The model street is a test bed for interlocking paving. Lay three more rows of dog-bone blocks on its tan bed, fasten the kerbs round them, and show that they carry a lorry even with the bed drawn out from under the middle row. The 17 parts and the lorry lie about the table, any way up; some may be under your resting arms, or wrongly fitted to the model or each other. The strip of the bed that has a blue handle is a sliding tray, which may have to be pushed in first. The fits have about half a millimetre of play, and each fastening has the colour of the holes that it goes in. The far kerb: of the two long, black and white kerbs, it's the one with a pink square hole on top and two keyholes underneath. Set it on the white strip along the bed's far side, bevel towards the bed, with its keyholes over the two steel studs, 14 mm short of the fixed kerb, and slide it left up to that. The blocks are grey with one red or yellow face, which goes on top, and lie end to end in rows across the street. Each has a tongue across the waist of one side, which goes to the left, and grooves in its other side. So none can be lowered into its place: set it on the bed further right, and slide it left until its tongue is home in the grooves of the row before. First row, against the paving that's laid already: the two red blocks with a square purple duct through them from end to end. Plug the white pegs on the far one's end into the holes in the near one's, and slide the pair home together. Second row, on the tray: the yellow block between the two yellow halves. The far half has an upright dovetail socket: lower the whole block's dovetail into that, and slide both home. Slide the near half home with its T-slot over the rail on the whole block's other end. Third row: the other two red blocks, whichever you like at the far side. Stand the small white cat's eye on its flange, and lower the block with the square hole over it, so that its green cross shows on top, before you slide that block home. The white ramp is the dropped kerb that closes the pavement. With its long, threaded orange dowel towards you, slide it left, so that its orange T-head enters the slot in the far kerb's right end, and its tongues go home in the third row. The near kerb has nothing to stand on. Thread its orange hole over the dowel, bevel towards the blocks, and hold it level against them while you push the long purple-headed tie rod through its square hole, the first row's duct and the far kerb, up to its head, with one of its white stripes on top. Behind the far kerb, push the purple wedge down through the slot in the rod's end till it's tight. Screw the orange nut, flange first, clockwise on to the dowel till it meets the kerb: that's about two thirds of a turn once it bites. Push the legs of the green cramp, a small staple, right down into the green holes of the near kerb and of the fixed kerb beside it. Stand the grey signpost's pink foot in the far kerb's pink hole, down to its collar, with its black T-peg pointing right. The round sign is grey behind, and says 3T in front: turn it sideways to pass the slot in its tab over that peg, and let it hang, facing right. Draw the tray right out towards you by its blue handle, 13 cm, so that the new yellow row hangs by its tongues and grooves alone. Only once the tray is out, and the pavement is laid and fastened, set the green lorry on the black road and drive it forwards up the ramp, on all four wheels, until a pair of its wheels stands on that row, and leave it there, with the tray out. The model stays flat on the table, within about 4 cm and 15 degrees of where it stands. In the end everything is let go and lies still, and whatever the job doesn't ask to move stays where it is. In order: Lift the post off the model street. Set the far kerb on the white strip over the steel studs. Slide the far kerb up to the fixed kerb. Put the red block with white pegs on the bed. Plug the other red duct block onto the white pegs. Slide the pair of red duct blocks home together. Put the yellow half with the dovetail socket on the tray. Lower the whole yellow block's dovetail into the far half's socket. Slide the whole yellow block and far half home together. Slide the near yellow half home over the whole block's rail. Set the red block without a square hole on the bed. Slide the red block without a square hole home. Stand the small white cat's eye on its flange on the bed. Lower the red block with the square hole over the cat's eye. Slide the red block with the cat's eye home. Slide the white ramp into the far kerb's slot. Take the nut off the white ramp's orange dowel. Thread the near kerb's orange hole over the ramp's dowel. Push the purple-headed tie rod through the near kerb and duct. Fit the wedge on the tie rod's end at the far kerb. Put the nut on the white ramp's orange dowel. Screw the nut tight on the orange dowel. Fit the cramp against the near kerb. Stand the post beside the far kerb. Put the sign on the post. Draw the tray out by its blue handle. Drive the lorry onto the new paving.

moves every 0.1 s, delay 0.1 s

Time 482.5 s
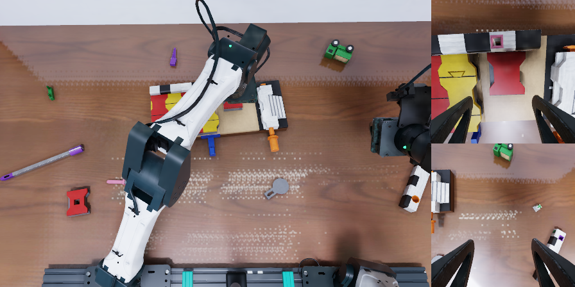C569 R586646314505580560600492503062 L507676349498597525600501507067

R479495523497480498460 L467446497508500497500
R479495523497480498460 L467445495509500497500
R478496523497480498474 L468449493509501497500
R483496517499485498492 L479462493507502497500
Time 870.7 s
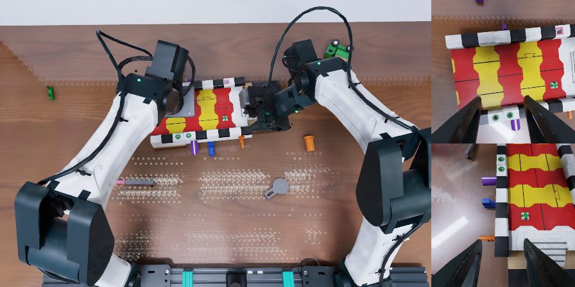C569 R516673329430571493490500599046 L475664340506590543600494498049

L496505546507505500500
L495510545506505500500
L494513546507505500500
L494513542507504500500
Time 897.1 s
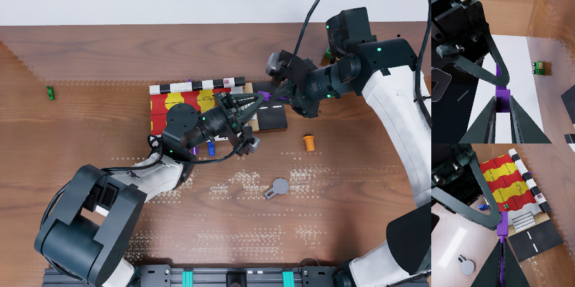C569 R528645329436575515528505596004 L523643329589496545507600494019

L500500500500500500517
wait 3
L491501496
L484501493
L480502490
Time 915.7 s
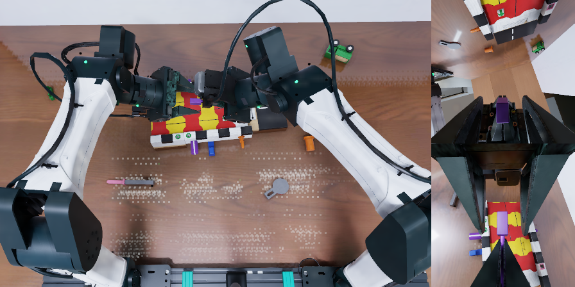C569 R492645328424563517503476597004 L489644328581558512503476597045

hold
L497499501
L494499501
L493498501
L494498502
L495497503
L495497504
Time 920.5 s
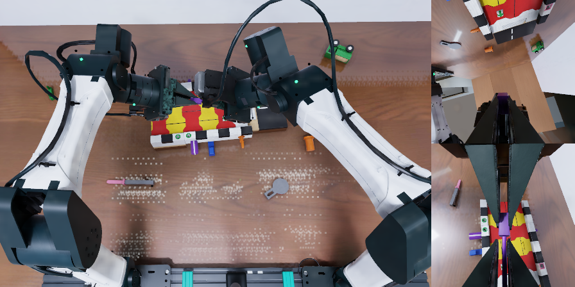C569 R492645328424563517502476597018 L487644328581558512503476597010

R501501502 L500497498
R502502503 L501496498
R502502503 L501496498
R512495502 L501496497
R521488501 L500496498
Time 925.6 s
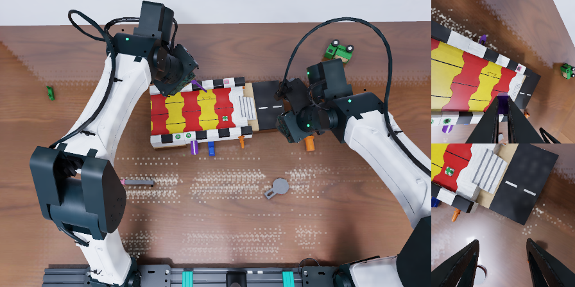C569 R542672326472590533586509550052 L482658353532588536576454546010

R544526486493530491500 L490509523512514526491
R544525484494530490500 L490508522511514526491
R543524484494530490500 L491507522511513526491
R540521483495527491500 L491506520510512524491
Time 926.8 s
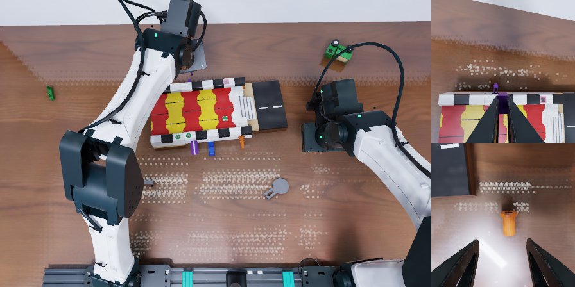C569 R559682320496595530600503505052 L480659367501584555599490512010

R510506494499504496500 L495525500498502509491
R510506494499503496500 L496527499497502509491
R510506494499503496500 L496526498497502509491
R510506494499503496500 L496523498497502507491
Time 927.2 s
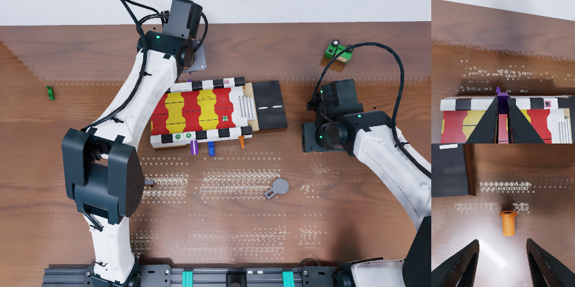C569 R559682320496595530600503504052 L479661369499583556599494511010

R509506494499503496500 L497520498497501506491
R509506494499503496500 L496518497497501506491
R510506494499503496500 L496518498497501506491
R510506494499503496500 L497517497497501505491
R510506494499503496500 L497517497497501505491
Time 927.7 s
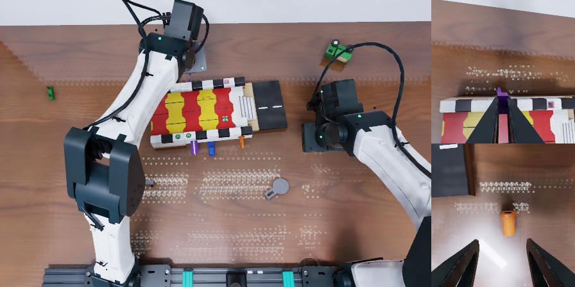C569 R559682320496595530600503504052 L479662369498583556599495510010

R509506494499503496500 L497517497497501505491
R509506494499503496500 L497517497497501505491
R508505495499503496500 L497517497497501505491
R508504496500503497500 L497517497497500505491
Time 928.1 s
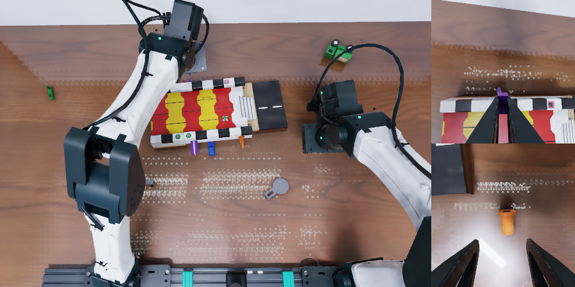C569 R560682319497595530600502504052 L479662369498583556599496510010

R507504496500503497500 L497515498498500505491
R507504496499502497500 L498509499499500503491
R507504497499502497500 L498505500
R507504497499502497500 L499504500
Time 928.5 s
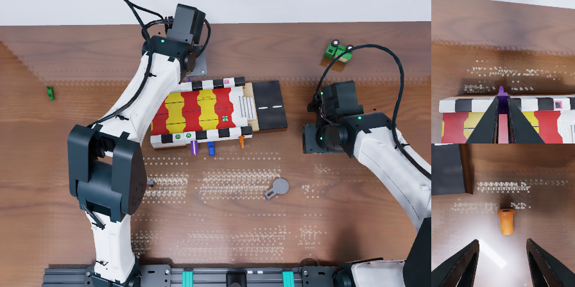C569 R560682319497595530600502503052 L479665368496584554600498510010

R507504497499502497500 L498504499
R506504497499502497500 L498504499
R507504497499502497500 L499504499
R506504497499502497500 L499503499
R505504497499502498500 L499503500
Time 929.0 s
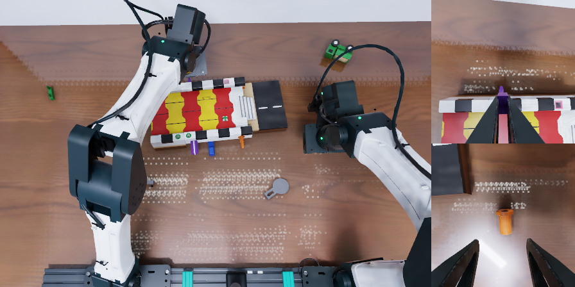C569 R561682319498595530600501503052 L479666368496584554600498510010

R504504497 L499503500
R504504496 L499503500
R504504496 L499503499
R504504496 L499503500
R504504497 L499503500
R504504497 L499503500
R504503498 L499503500
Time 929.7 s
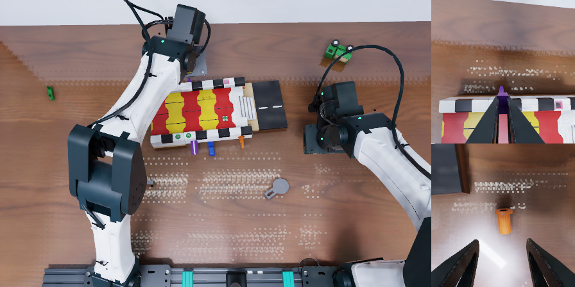C569 R561683319499595530600501502052 L479666368496584554600499510010

R503503498 L499503500
R503503498 L499503499
R503503498 L499503499
R503503498 L499503499
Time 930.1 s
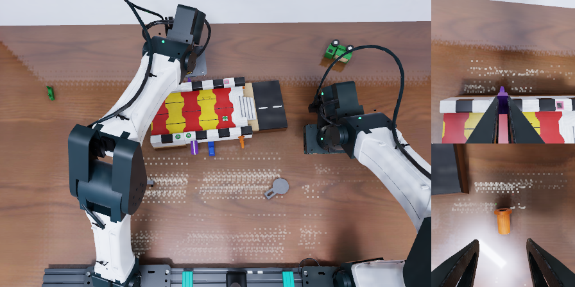C569 R561683319499595530600501502052 L479666368495584554600499510010

R503503498 L500501500
R503503498
R503503498
R502502499
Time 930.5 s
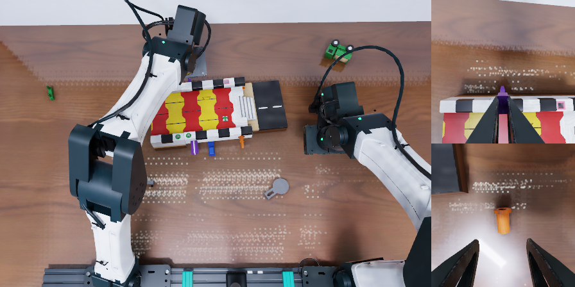C569 R561683318499596529600500502052 L479666368495584554600500510010

hold
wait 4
L500503500
L500506501
L500506500
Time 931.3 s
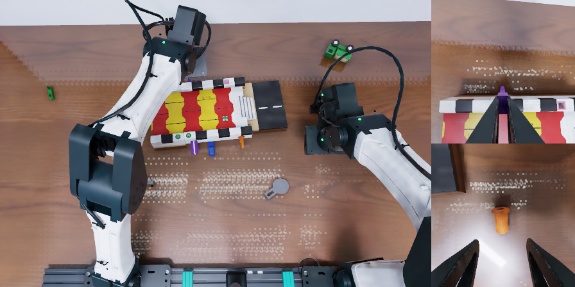C569 R562683318500596529600500501052 L479666368495584554600500510010

L500510499
L499511499
L499510499
L499511499
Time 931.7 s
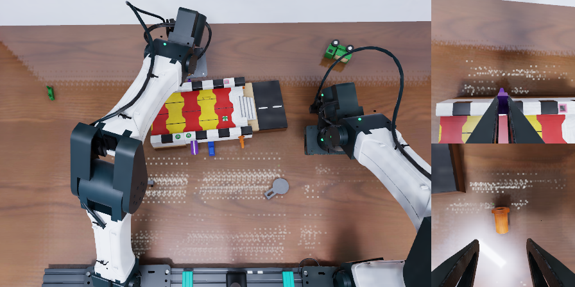C569 R562683318500596529600500501052 L479668369495584555600500510010

L499511500
L499510499
L499508498
L499505498
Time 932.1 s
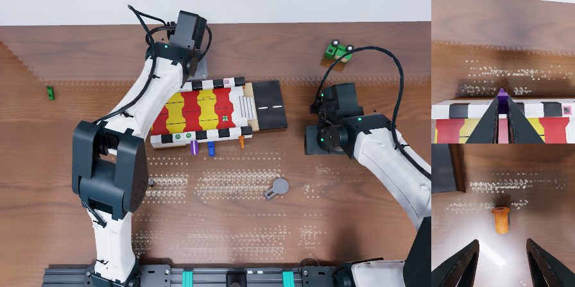C569 R562683318500596529600500501052 L479670369495584554600500510010

L499503499
L499503499
L499503499
L499503499
L499503499
L499503499
hold
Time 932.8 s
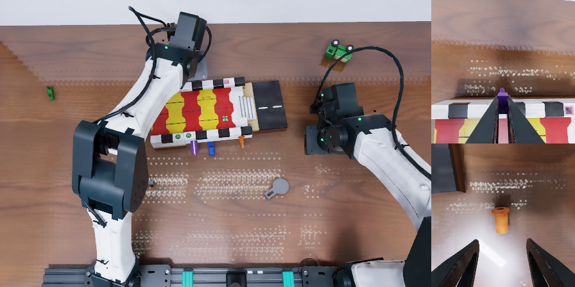C569 R562683318500596529600500501052 L479671369495584554600500510010

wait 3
L499500500
L497501500
L497501500
L498500500
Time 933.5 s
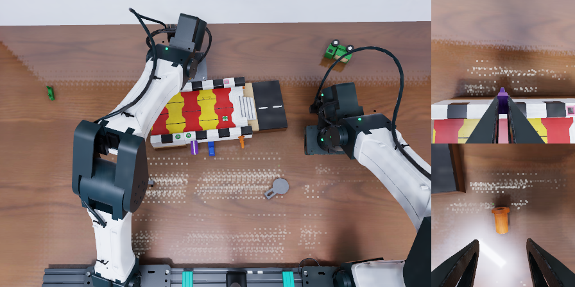C569 R562683318500596529600500501052 L479672368495584554600500509010

L499498500
L499498500
L499498500
L500498500
L500497501
L500497501
L499497501
L500497501
L500497501
L500497501
L500497501
L500499501499500500491
L500501500
L500502501
L500503501
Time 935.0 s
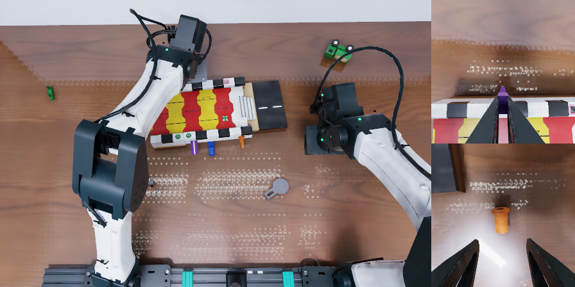C569 R562683318500596529600500501052 L479673368495585553600501509010

L500504501499500500491
L500506501
L500506501
L500503501
hold
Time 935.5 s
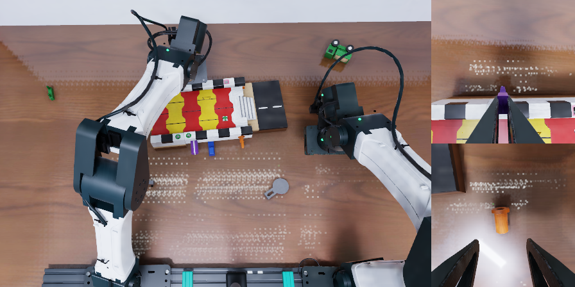C569 R562683318500596529600500501052 L479674368495585552600501509010

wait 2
L501504500
L502507500
L502509499
L501512497500500499491
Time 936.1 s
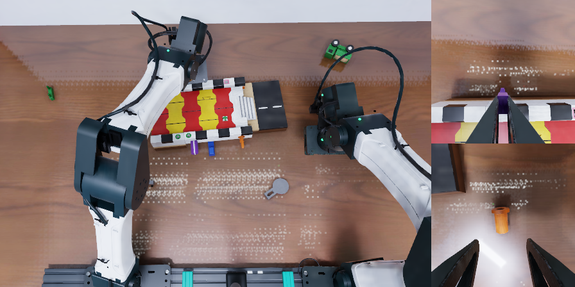C569 R562683318500596529600500501052 L479675369495585553600501509010

L501510498
L501509498
L501508499
L501509499
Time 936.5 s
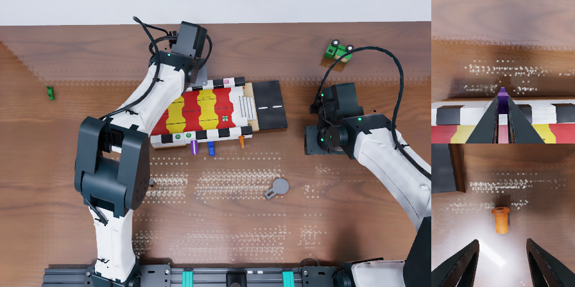C569 R562683318500596529600500501052 L479678368495585553600500509010

L501509499
L500507499
L500505500
L500504500
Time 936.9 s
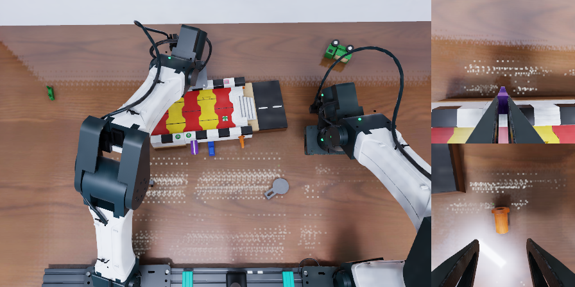C569 R562683318500596529600500501052 L479680368495585553600500509010

L501503500
L501503500
L501503500
L500503500
L500503500
L501503500
L501503500
L500503500
L500503500
L500503500
L501506500
L501508500
L500509500
L500510501
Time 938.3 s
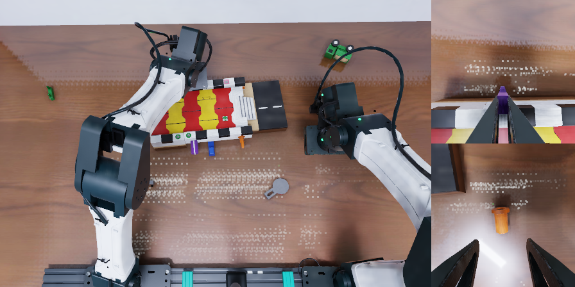C569 R562683318500596529600499501052 L479680368495585553600500509010

L500512501
L500514500
L501514500
L502514500
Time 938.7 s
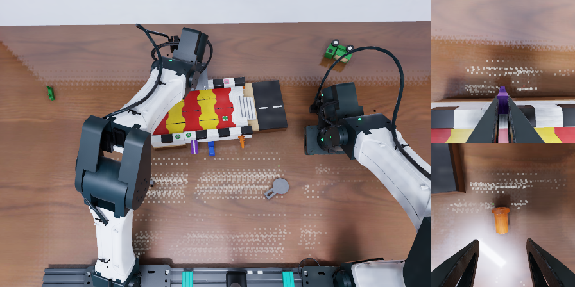C569 R562683318500596529600499501052 L479681368495584554600501509010

L502513500
L502513500
L502513500
L502513500
L501513500
L502513500
L501513500
L502513500
L502513500
L502513500
L501513500
L501507500500500500491
L501502501
L500502501500500500518
L500502501500500500518
L501502501500500500513
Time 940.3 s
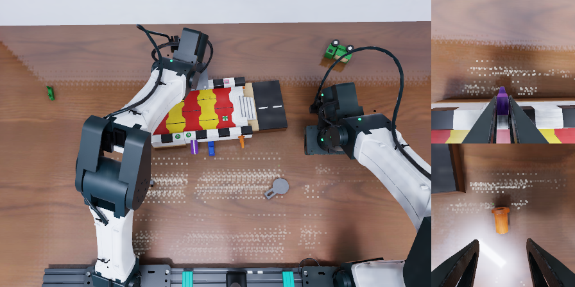C569 R562683318500596529600499501052 L479681368495584554600501509020

hold
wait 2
L499490500
L499481500
L500470499
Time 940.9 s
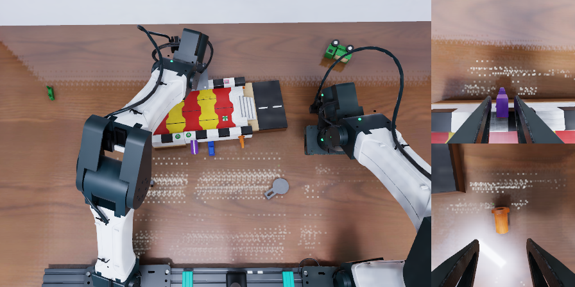C569 R562683318500596529600499501052 L479681368495584554600501509027

L502460499
L503452500503500499500
L503444501506500498500
L503449504507500498500
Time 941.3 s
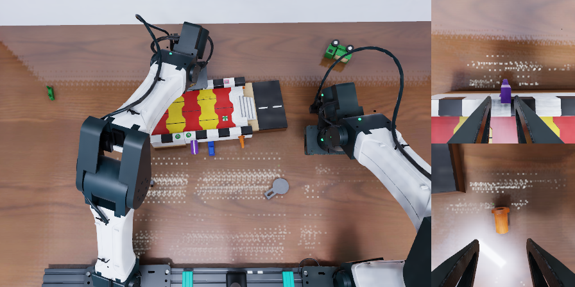C569 R562683318500596529600499501052 L478678366493587548600503509027

L502457504508500497500
L502464504507500498500
L502469503506500498500
L502469503506500498500
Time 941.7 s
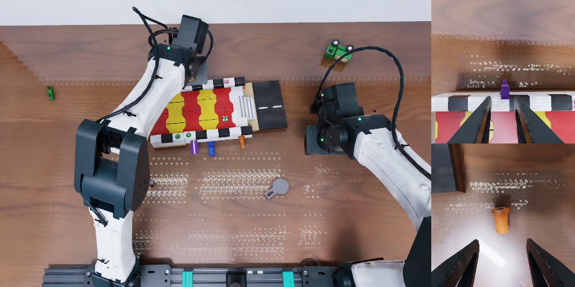C569 R562683318500596529600499501052 L478674366493587549600503509027

L501469503506500498500
L501469503506500498500
L501469503506500498500
L502469502506500498500
L502469502506500498500
L502472503506500498500
L501477502505500498500
L501479502504500499500
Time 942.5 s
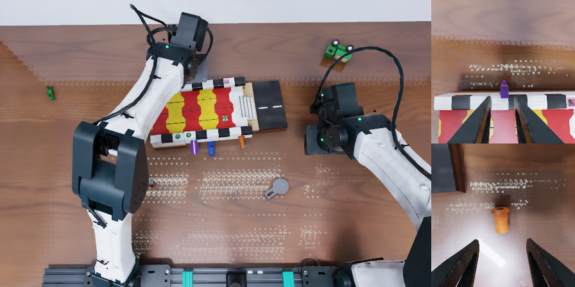C569 R562683318500596529600499501052 L479671366494586551600502509027

L501480502504500499500
L501480502504500499500
L501480502504500499500
L501480502504500499500
L501480502504500499500
L501480502504500499500
L501481502504500499500
L501482502504500499500
L500487501
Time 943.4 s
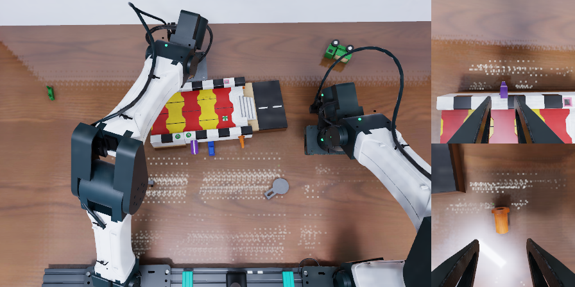C569 R562683318500596529600499501052 L479669367494585552600502509027

L500493500
L500495500
L500495500
L500495500
L500495500
L500495500
L500495500
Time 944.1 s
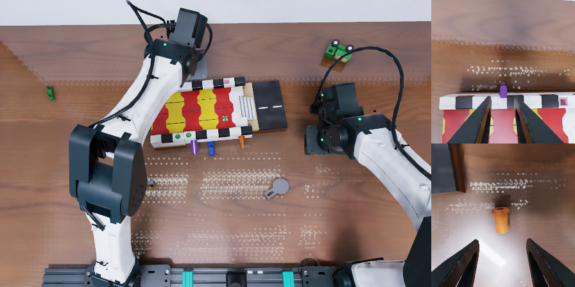C569 R562683318500596529600499501052 L479667367494584553600501509027

L500496500
hold
hold
hold
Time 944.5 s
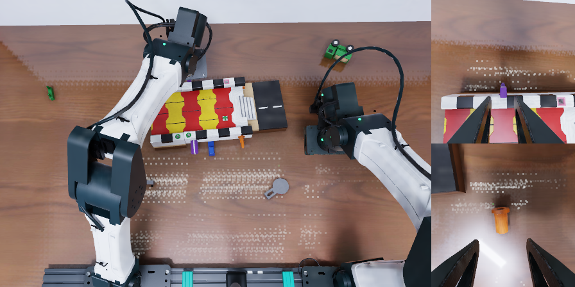C569 R562683318500596529600499501052 L479666367494584554600501509027

R499508501507498500500
R499517501514496501500
R500522496515496501500
R500516495513495501500
R499508498511495501500
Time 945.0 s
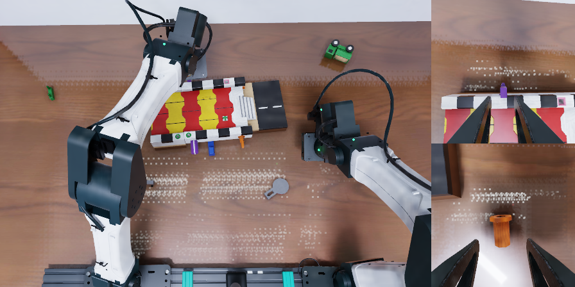C569 R562691320498590543600501502052 L479666367494584554600501509027

R498505501507496500500
R498502503505496501500
R498502505504497501500
R498505501502497501500
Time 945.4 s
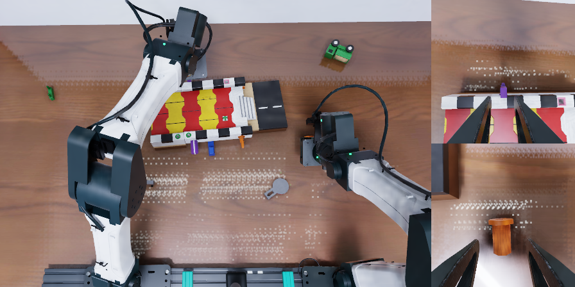C569 R562694321497586551600501505052 L479666367494584554600501509027

R499508500
R499509501
R499509502
R498507501
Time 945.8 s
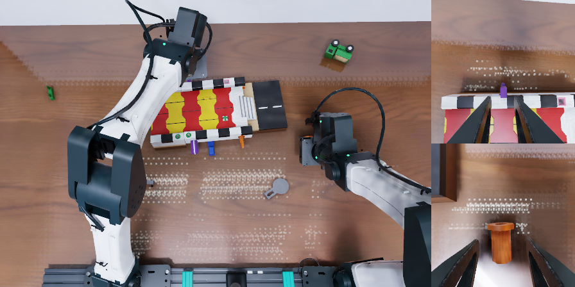C569 R562696322497585552600500505052 L479666367494584554600501509027

R499504500
hold
hold
hold
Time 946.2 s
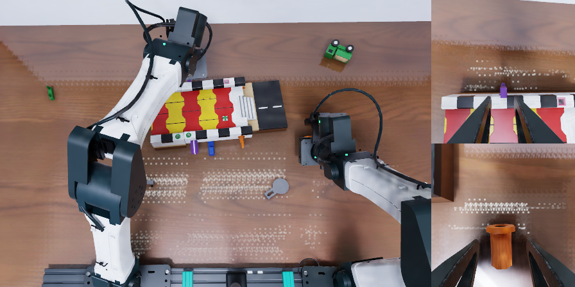C569 R562697322497586552600500505052 L479666367494584554600501509027

R499500500500498500460
R498501499500498500460
R498501499500499500469
R498501499500499500482
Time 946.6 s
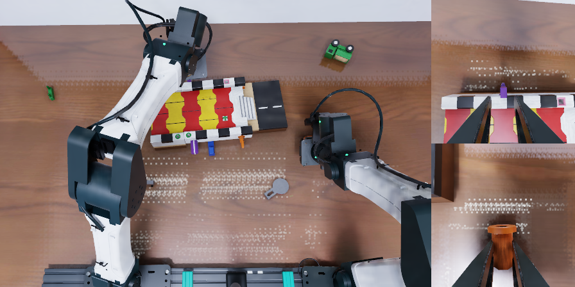C569 R562697322497585552600500506019 L479666367494584554600501509027

R498500499500499500482
R499500499500499500482
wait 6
R499489499 L486503504499498500515
R499479499 L472505509499497500515
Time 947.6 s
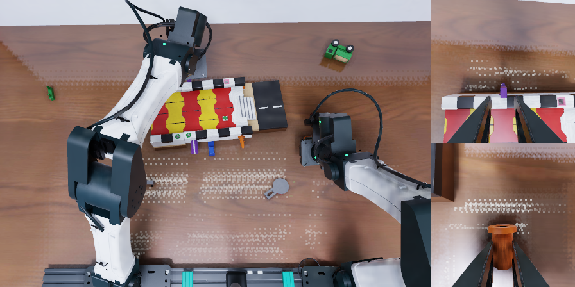C569 R562697322497585552600500506019 L479666367494584554600501509031

R499468501 L461508512498497500507
R498468510504500501490 L464510510498497500500
R492462517506500501490 L464513510498498500500
R488460515503501500490 L465517509497499499500
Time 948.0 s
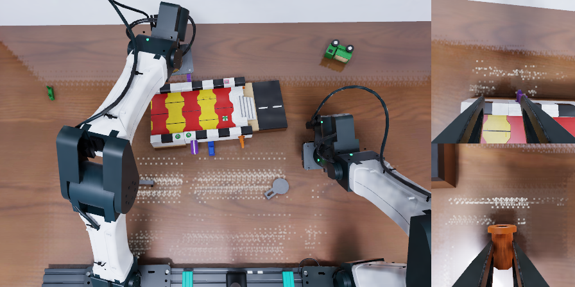C569 R562694318497589546600500507019 L469665369491583554599502513041

R486459513502502499490 L461520509496499499500
R480469513501503497490 L455523509496498499500
R477481510499506494490 L455525509496498499500
R477491507497507492490 L458528508495499499500
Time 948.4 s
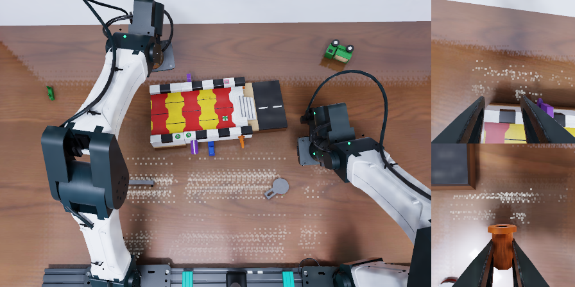C569 R557688317498592540600498509019 L457664372490583555599501516041

R478498504496509489490 L458531505494499499500
R480499503497509487490 L457533505494499499500
R480497504499509487490 L457533504494499498500
R480495504501508485490 L456533503495499498500
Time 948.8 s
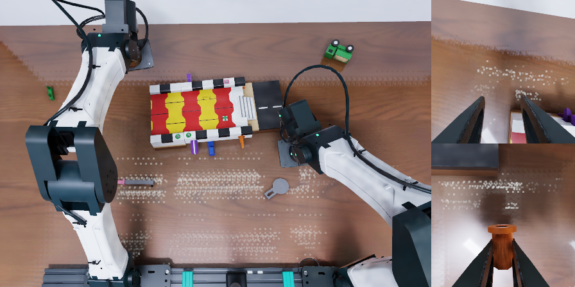C569 R548691314508595529599488509019 L443666374487584553598502520041

R480494503503508484490 L456532502495499498500
R479493504504507484490 L458533500495499498500
R480492504506506484490 L457534499494500498500
R479491504509505484490 L456534498495500497500
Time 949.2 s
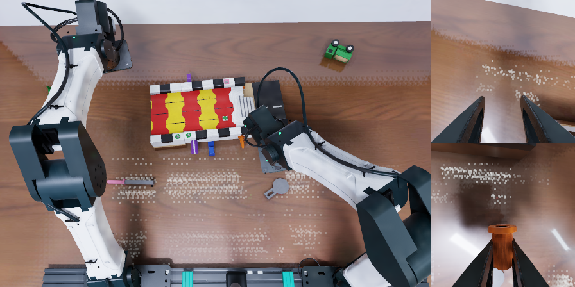C569 R541693310524594522596473509019 L429668374485584552597502523041

R479490503510504484490 L457533497495500497500
R478489503511502484490 L457533495495499497500
R477488503513501484490 L458533494496499497500
R477488504514500485490 L459532494496499497500
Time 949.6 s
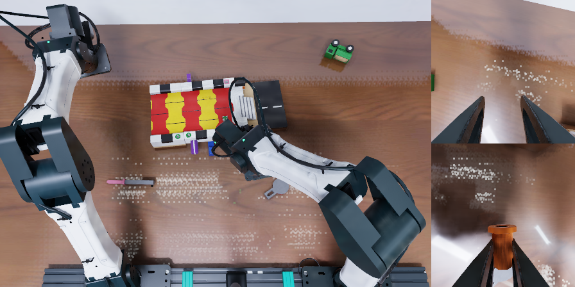C569 R534693306540589523589457511019 L415671373484584551596503527041

R476487504516499487490 L458533491496499497500
R476486504517498487490 L458534489496499497500
R475486503517497488490 L459534489496500497500
R473487504518496489490 L459535486495500496500
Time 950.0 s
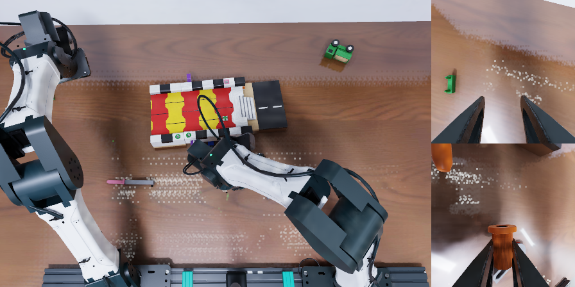C569 R527692303552580531581442513019 L401672371481584551595503530041

R473486505518495490490 L460537485495500496500
R473486506518495491490 L461535486496499496500
R479488513516497495490 L464532486497500496500
R486490518513498499490 L469530488498500496500
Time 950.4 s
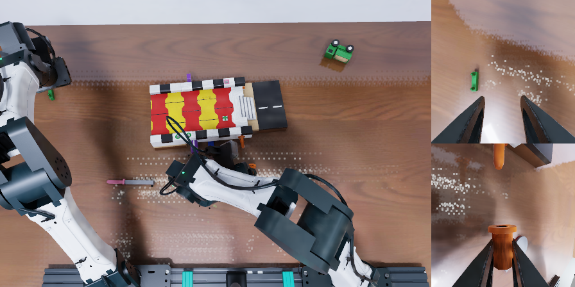C569 R520691300559570541572432512019 L388676366480585549594503533041

R492490519510500500490 L475529489498501496500
R493490518509500500490 L480530491498501496500
R493492517508500500490 L484531492497501496500
R496493516507500499490 L487531492497501495500
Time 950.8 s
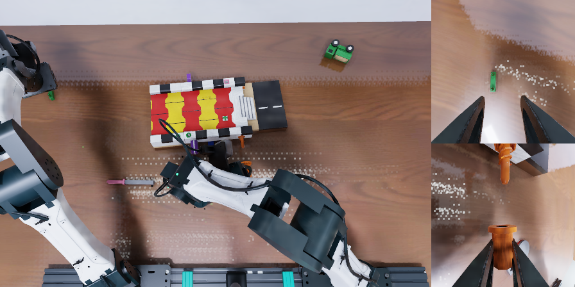C569 R518690302559567544572431510019 L379676363479584549594504534041

R496493515507500499490 L489530493497500495500
R496493517506499500490 L492528495497500495500
R495493518506499500490 L495527496497501495500
R495493520506499500490 L497527497497501496500
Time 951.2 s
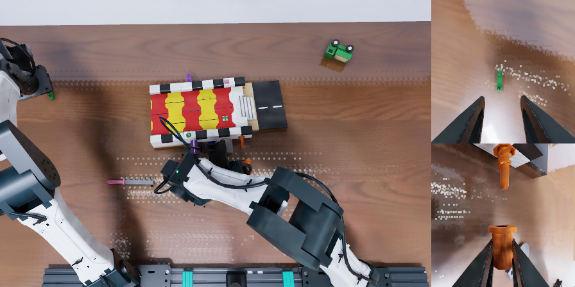C569 R519691304559567544572431509019 L377677362479585549594503535041

R494493520506499499490 L497528496497501495500
R494493518506499499490 L497528496497500495500
R495493515506499499490 L497528496497500495500
R495492513506499499490 L497528496497500495500
